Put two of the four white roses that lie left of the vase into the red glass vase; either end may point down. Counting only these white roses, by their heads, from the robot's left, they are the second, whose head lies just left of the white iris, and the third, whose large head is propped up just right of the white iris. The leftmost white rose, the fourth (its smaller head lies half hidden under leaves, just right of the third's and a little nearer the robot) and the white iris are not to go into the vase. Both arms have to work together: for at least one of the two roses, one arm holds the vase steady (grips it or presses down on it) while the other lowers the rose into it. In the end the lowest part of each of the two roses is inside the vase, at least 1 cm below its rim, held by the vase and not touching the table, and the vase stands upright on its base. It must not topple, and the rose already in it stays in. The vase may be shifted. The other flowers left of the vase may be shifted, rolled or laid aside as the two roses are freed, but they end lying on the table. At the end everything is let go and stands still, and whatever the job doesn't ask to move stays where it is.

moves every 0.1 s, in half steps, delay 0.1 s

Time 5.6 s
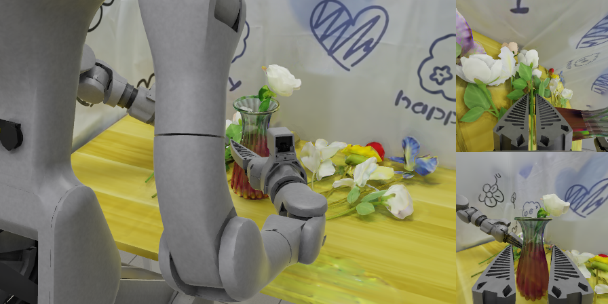C529 R514650539482509598598500518096e484608392 L498671576586551504548424456015e379598510

R498506541499502498494 L523512512
R498508525499500498491 L516506510
R502506514499500498494 L511506504e509490513
R502506506499500498482 L504506502500502500484e503492510
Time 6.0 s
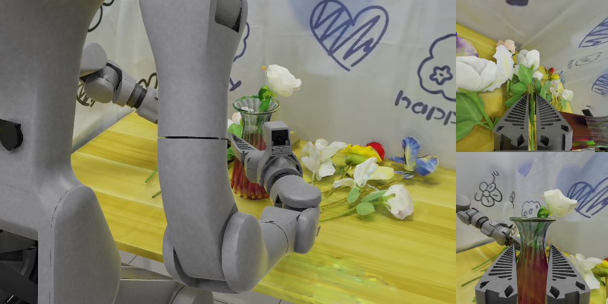C529 R514650545482509598598500518084e484610396 L502672576586552502547424455015e383594515

R501506502499500498486 L497504505500500500484
R500506500499500498494 L498502504
R500506500 L499504498
R502506499 L497506500
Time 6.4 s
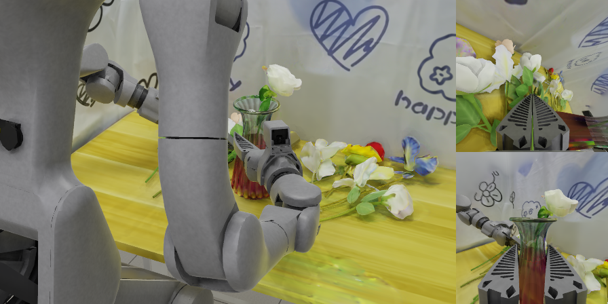C529 R514650545482509598598500518074e484610396 L502672577586551502546423455000e384594516

R502506499 L497506500
R502506499498502501506 L496482498506500500500
R502506499 L496458498512498495500
R500504500 L495450488512498492500
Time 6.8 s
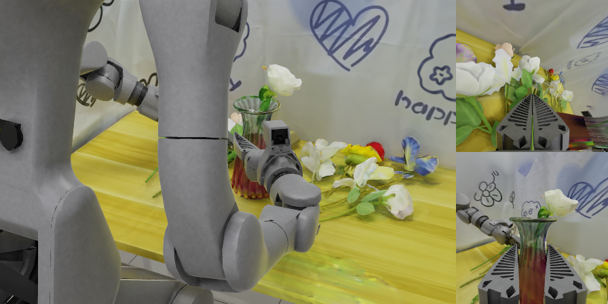C529 R514650545483509598598500517074e484610396 L502667579586550505546425452000e382596513

R499504498 L493462485509500495500
R499504498 L494466487507500496500
R500504497 L495472491506500498500
R499504498 L497478490506500498500
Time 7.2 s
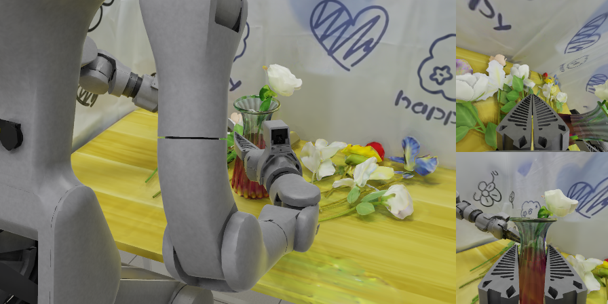C529 R514650545483509598599500517074e484610396 L501660577588547509544427447000e377599507

R499504498 L498482491
R499504498 L498486491503500497500
R499504498 L498488491
R499504498 L498490494
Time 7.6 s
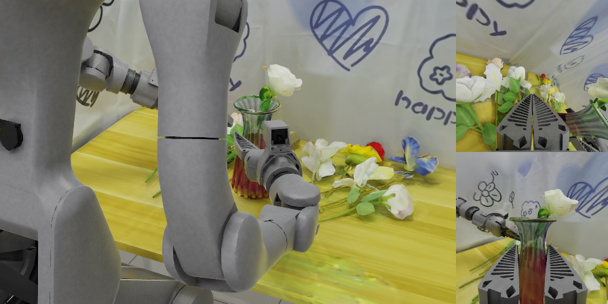C529 R514650545483509598599500517074e484610396 L501656577588546511543428445000e376600505

R499504498 L499490496502500499500
R499504498 L498490494503500497500
R499504498 L498490494e483498496
R499504498 L499494498e487496500
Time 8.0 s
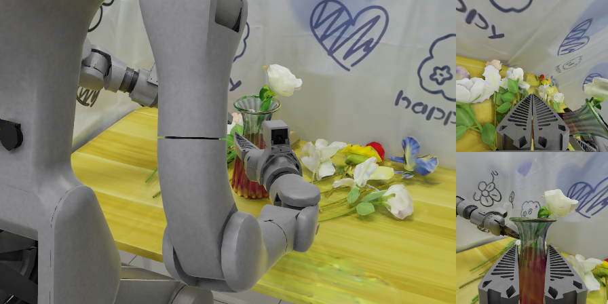C529 R514650545483509598599500517074e484610396 L501654576589544511542429444000e375601504

R499504498
R499504498
R499504498
R499504498
R499504498
R499504498
R499504498
R499504498 L496510493501496504514
R499504498 L490518488502494512507
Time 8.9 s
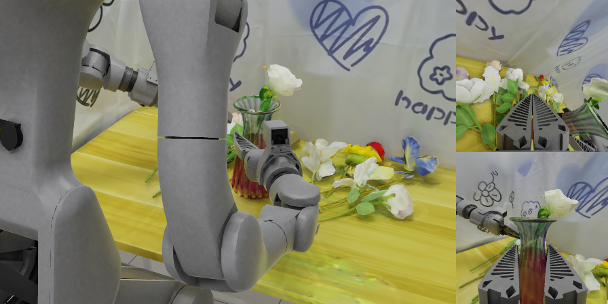C529 R514650545483509598599500517074e484610396 L500655577588546513544430444001e374601503

R499504498 L484530475501492517508
R499504498 L482534473501492520500
R499504498 L488528473500494516500
R499504498 L490520479502494512507
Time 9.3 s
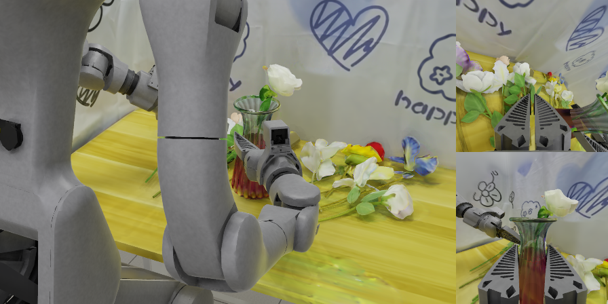C529 R514650545483509598599500517074e484610396 L497660573581556518556437446008e374604497

R499504498 L489520483502494512507e494506481
R499504498 L487522485502496512500e492504488
R499504498 L487516490502496509500
R499504498 L492512491501496507500
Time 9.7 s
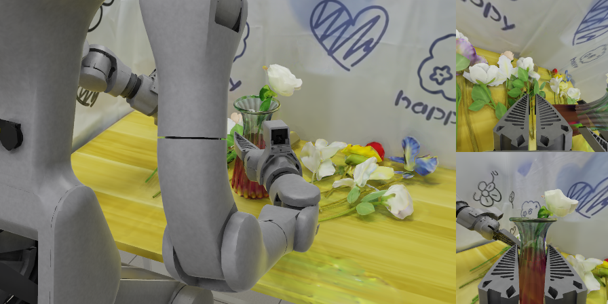C529 R514650545483509598599500517074e484610396 L495663571576561522562442447015e374606494

R499504498 L495510491
R499504498 L495510494500498506500e491498502
R499504498 L492512494501498507500e488496502
R499504498 L490510498502498506500
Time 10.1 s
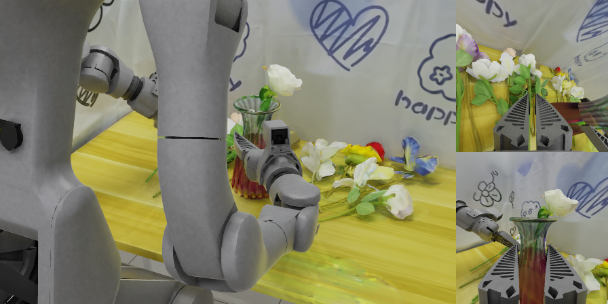C529 R514650545483509598599500517074e484610396 L494665569573564524565445448015e374606492

R499504498 L493508495
R499504498 L496504495
R499504498
R499504498
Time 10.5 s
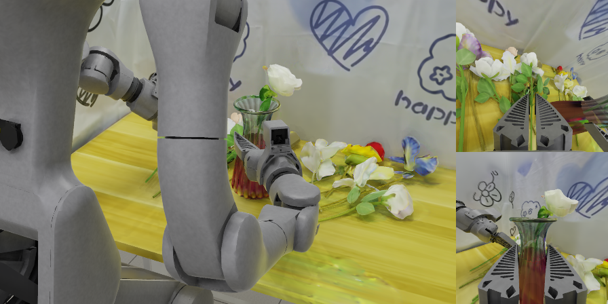C529 R514650545483509598599500517074e484610396 L493666569573564524566445448015e374606493

R499504498
R499504498
R499504498
R499504498
R499504498
R499504498 L515512511494502502500
R499504498 L529522522490506503500
R499504498 L528510521493506501500
R499504498 L522504523496506501500
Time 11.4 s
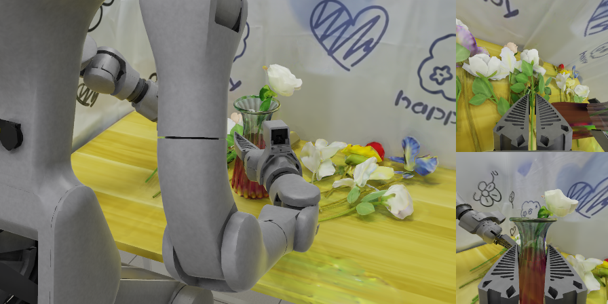C529 R514650545483509598599500517074e484610396 L497669571572566519565443449015e377604499

R499504498 L521514519494506502500e513472555
R499504498 L521512522496506501500e513470555
R499504498 L512504527497502500500
R499504498 L513502518
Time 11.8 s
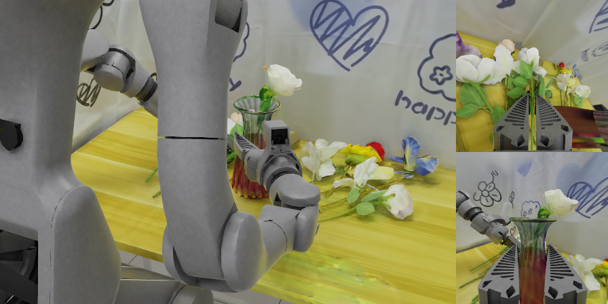C529 R514650545483509598599500517074e484610396 L500672573573567514564442449015e380600507

R499504498 L513504510498502501500
R499504498 L514504507
R499504498 L512504508
R499504498 L512504505499502498500e504486520
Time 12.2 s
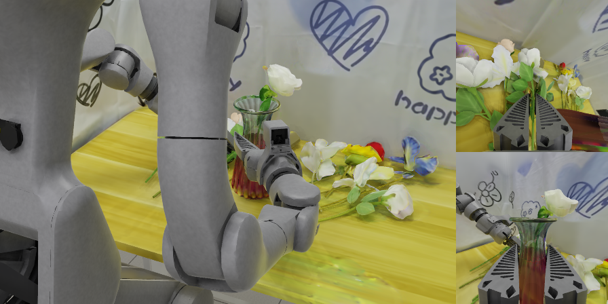C529 R514650545483509598599500517074e484610396 L502674574572568512564442449015e382598510

R499504498 L510502505e501486520
R499504498 L505500512
R499504498 L508500506
R499504498 L507498502
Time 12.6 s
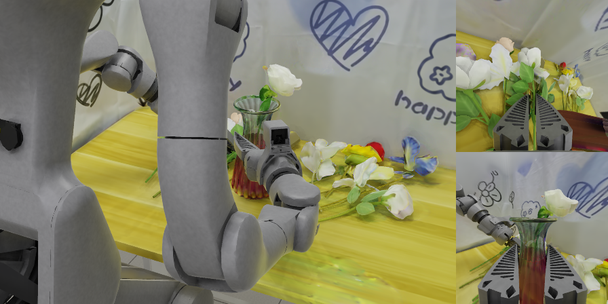C529 R514650545483509598599500517074e484610396 L503675575572568511563441449015e382597512

R499504498 L505496503
R499504498 L504496502
R499504498 L504496502
R499504498 L504496502
R499504498 L504498502
R499504498
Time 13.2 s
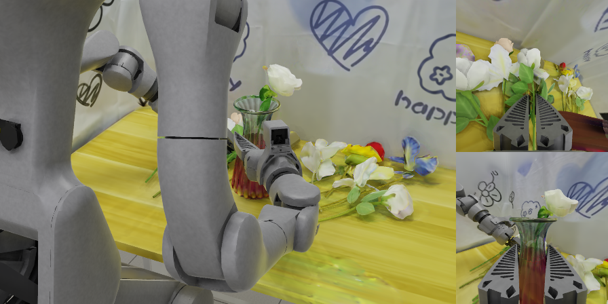C529 R514650545483509598599500517074e484610396 L504675575573568511563441449015e383596513

R499504498
R499504498
R499504498 L500500500500500500485
R499504498 L500500500500500500485
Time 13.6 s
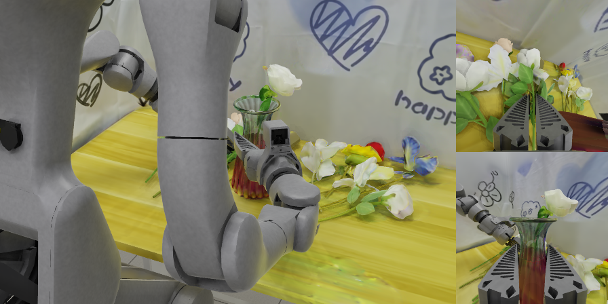C529 R514650545483509598599500517074e484610396 L504674575573567511563441449004e383596513

R499504498
R499504498
R499504498
R499504498
